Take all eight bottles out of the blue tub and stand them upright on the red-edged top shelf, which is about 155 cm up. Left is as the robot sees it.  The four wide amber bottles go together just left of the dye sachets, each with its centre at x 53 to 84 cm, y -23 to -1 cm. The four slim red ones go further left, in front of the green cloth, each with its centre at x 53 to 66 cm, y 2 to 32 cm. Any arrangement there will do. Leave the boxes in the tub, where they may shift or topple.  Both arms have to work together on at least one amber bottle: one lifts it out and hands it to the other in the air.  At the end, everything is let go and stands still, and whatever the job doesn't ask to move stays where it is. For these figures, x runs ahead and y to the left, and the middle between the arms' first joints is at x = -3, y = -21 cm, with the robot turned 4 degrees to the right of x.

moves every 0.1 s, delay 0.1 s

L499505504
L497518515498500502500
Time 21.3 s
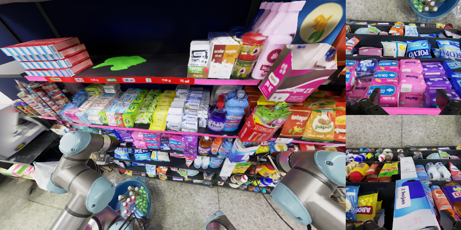C544 R594646311507589545401500516087 L417642339506587549401499513088

L492541531495499504500
L484570547491499506500
L471601559488498507500
L474587549489498506500
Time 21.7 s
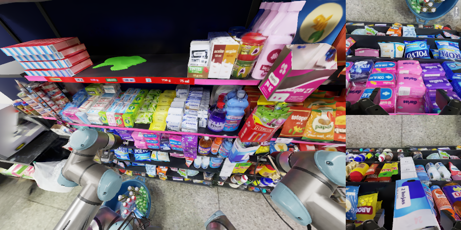C544 R594646311507589545401500516087 L415651345503589546401497512088

L459611548487498506500
L443635542484498506500
L451613530487499505500
L435637520485498504500
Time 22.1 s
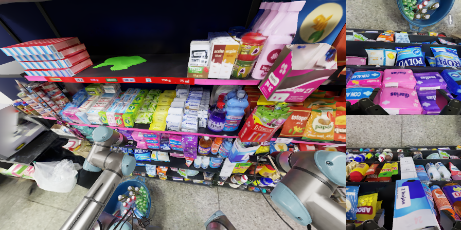C544 R594646311507589545401500516087 L405681359496594534401492511088

L450603509489499502500
L436627496486498501500
L451597492489499501500
L438622476486498500500
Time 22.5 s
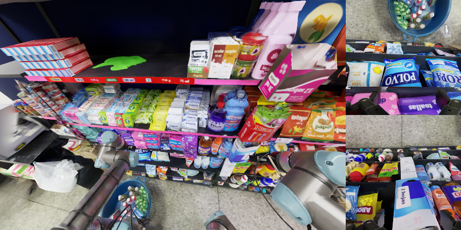C544 R594646311507589545401500516087 L393705361494597525401491511088

L452593478490499500500
L443613460488499498500
L457586466491499498500
L452601449489499497500
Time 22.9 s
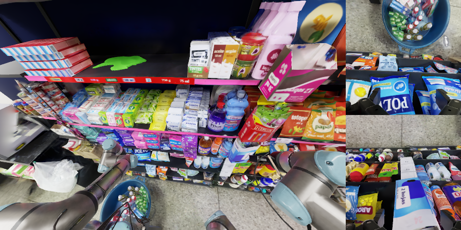C544 R594646311507589545401500516087 L378734355494599515401493510088

L452606436488498496500
L462585445490499497500
L465583438490498496500
L472571441492499496500
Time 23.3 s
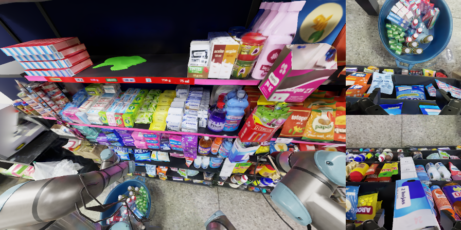C544 R594646311507589545401500516087 L368757342497600506401496509088

L479557450493499496500
L487540463495499497500
L493524477497499498500
L497513487
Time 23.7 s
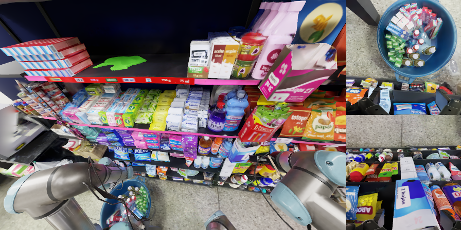C544 R594646311507589545401500516087 L363769331500600500400500509088

L498506494
L499503497
L500502498
hold
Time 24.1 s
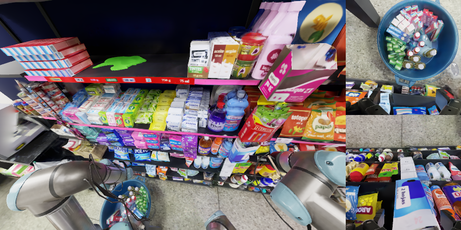C544 R594646311507589545401500516087 L362771330500600500400500508088

hold
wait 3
L498501502
L494507505
L486517510
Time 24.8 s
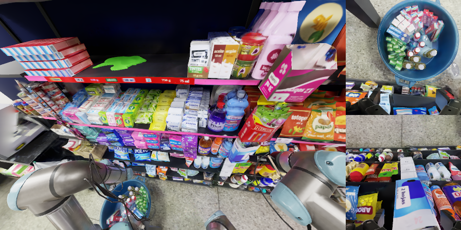C544 R594646311507589545401500516087 L362771329500600500400500508088

L477530516
L467545519
L458561520
L450577519
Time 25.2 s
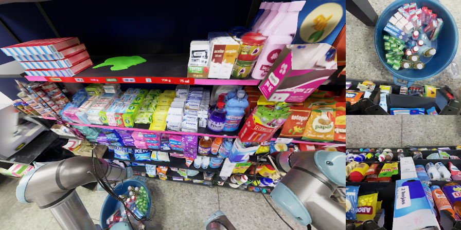C544 R594646311507589545401500516087 L358778332500600500400500508088

L444593514
L440608506
L439622496
L453598493
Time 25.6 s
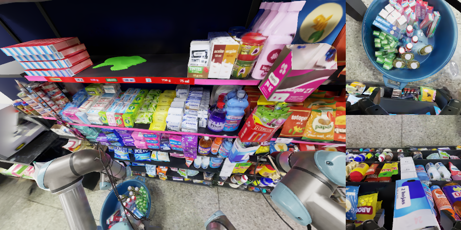C544 R594646311507589545401500516087 L343802336500600500400500508088

L455606482
L458613471
L459627459
L469602464
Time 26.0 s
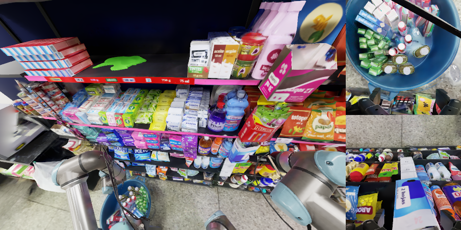C544 R594646311507589545401500516087 L332828332500600500400500508088

L474607454
L481609446
L486615437
L491590448
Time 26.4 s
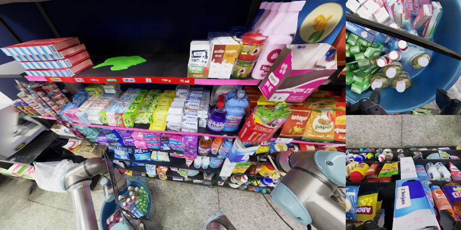C544 R594646311507589545401500516087 L326855320500600500400500508088

L496587445
L501581445
L505576445
L507567450
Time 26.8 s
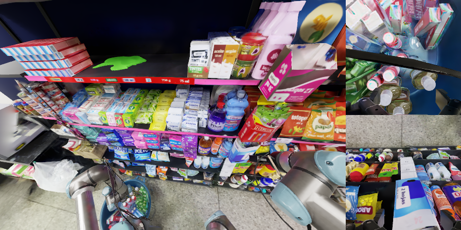C544 R594646311507589545401500516087 L325876307500600500400500508088

L507551460
L505533474
L503519485
L501510492
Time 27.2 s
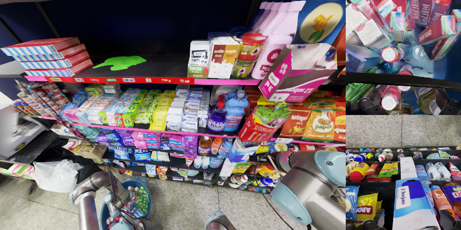C544 R594646311507589545401500516087 L327888298500600500400500508088

L500505496
L499502498
hold
hold
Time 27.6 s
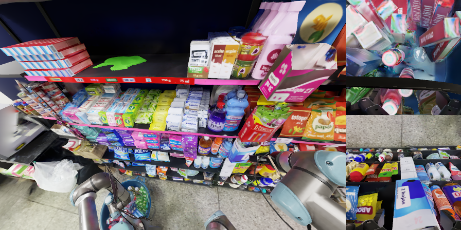C544 R594646311507589545401500516087 L327889297500600500400500508088

hold
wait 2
L500505503500500500468
L501511505500500500468
L502516506500500500468
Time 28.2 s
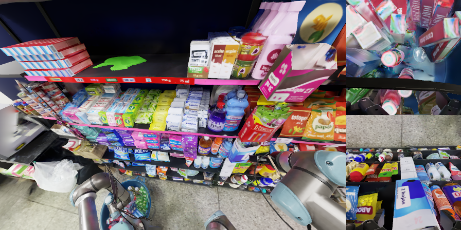C544 R594646311507589545401500516087 L327889297500600500400500508088

L504521506
L504521506500500500478
L503522505500500500493
L502523503
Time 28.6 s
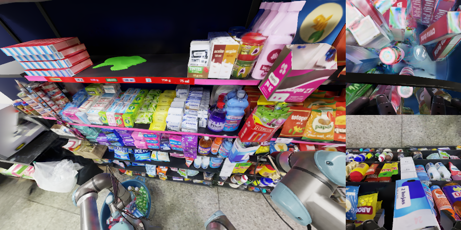C544 R594646311507589545401500516087 L327894299500600500400500508055

L502524502
L501525500
L501524500
L501518500500501500460
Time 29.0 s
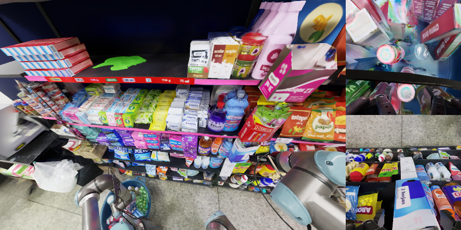C544 R594646311507589545401500516087 L327899299500600500400500508055

L501513500500501500460
L501508499500500500460
L502505499
L502503499500500500460
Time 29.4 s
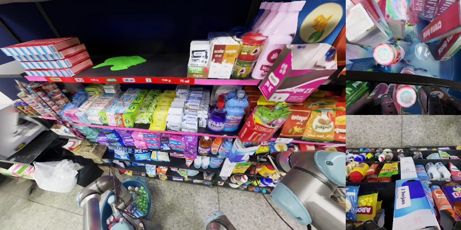C544 R594646311507589545401500516087 L327902299500600500400500508034

L502502499500500499466
L502495499500500499466
L502489499500500499466
L502483499
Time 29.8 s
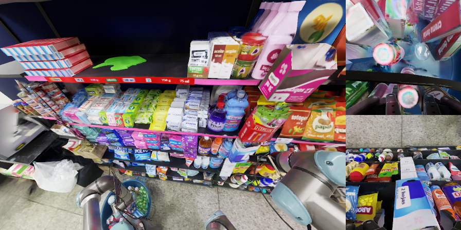C544 R594646311507589545401500516087 L327902299500600500400500508034

L501478500
L500476501
L500475501
L500474501
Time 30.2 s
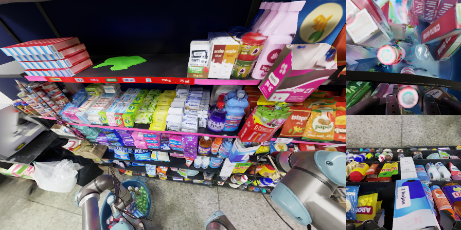C544 R594646311507589545401500516087 L328897299500600500400500508034

L500474501
L500479501
L500479501
L500479501
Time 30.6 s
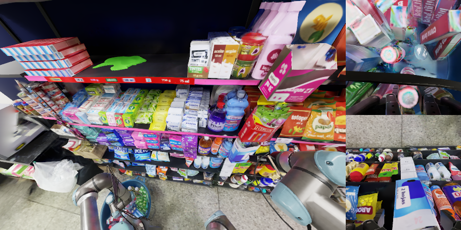C544 R594646311507589545401500516087 L328891299500600500400500508034

L500477501
L500476501
L500475501
L500475501
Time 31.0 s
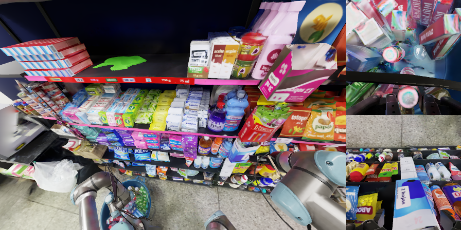C544 R594646311507589545401500516087 L328886299500600500400500508034

L500474501
L500474500
L500479500
L500479500
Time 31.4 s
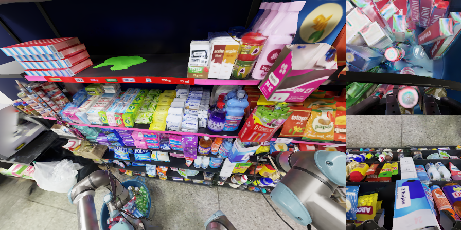C544 R594646311507589545401500516087 L328881299500600500400500508034

L500479501
L500478501
L500476501
L500475501
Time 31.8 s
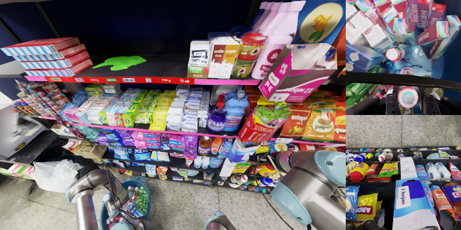C544 R594646311507589545401500516087 L327875299500600500400500508034

L500474501
L500474501
L500474501
L501479500
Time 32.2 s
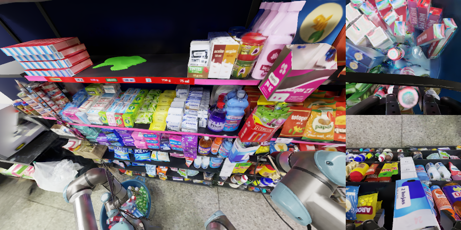C544 R594646311507589545401500516087 L327869299500600500400500508034

L501479500
L501479500
L500478501
L500476501
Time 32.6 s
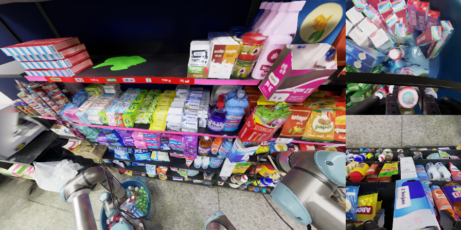C544 R594646311507589545401500516087 L328865299500600500400500508034

L500475501
L500475501
L501475500
L501474500
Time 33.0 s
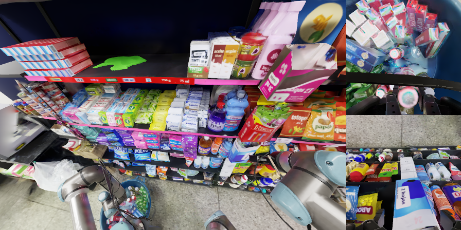C544 R594646311507589545401500516087 L327859299500600500400500508034

L501479500
L501485500
L501491500
L501495500
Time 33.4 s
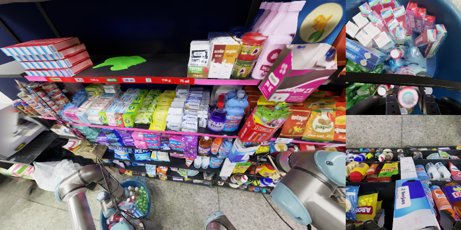C544 R594646311507589545401500516087 L327854299500600500400500508034

L500497501
L500499501
hold
hold
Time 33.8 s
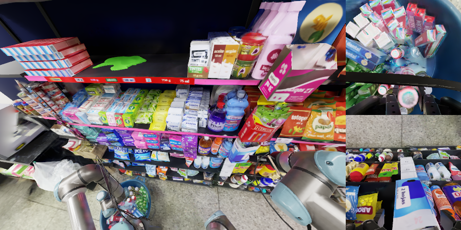C544 R594646311507589545401500516087 L327853299500600500400500508034

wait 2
L499498503
L496491510
L491480521
L485465535500499501490
L481449549
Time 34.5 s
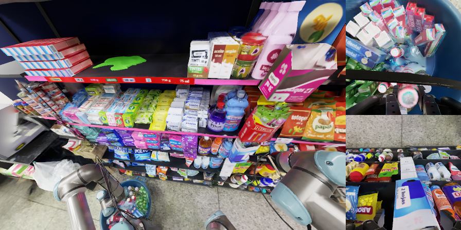C544 R594646311507589545401500516087 L326851302500600500400500508033

L478431562500498500490
L478413572
L481395579500498500490
L487414562
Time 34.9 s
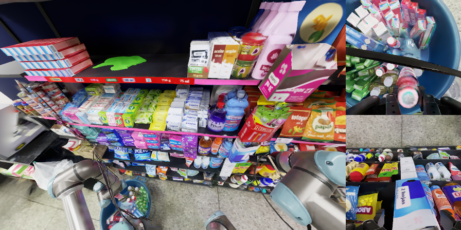C544 R594646311507589545401500516087 L321834317500600500400500507033

L492401563500498500490
L498388563500497500490
L500408549
L506390551
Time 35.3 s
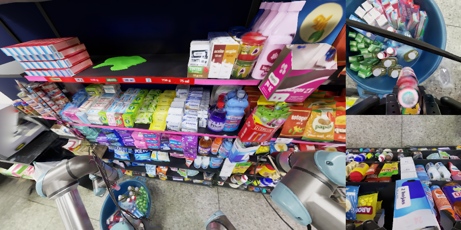C544 R594646311507589545401500516087 L319809333500600500400500505033

L513375549500497500490
L513398538
L520381536
L529369529500498500490
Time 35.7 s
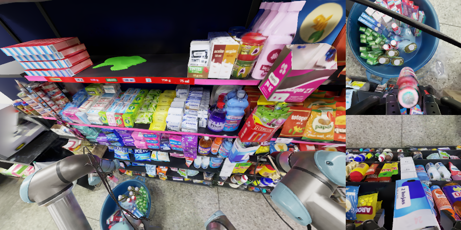C544 R594646311507589545401500516087 L322783343500600500400500503033

L525393521
L533380515500498501490
L539373506500497501490
L533398502
